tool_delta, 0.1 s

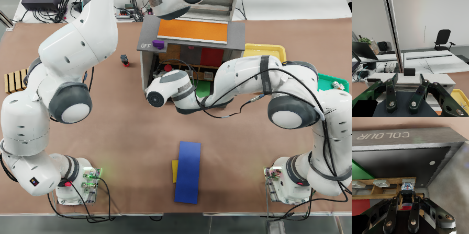R -50 885 586, 10 62 78, -99 0 13, 34. L 81 503 759, 11 47 87, 99 0 -12, 66. Camera 1042, -1 94 35, 100 1 0

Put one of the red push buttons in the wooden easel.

R498501500500500500466 L500500500500500500500
